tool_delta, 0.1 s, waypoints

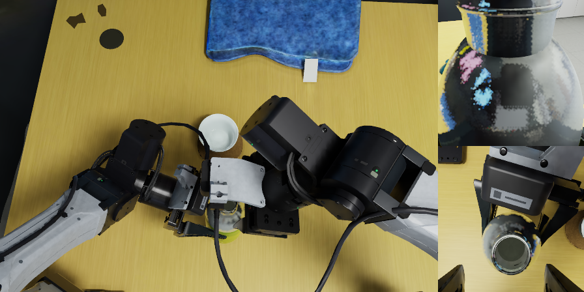R 40 582 127, -47 88 -2, 1 3 100, 57. L 18 682 133, 92 25 -29, -30 -1 -95, 65. Camera 845, 1 94 35, 100 -1 0

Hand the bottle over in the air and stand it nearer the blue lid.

R508505521497504500499 L500501500500500500493
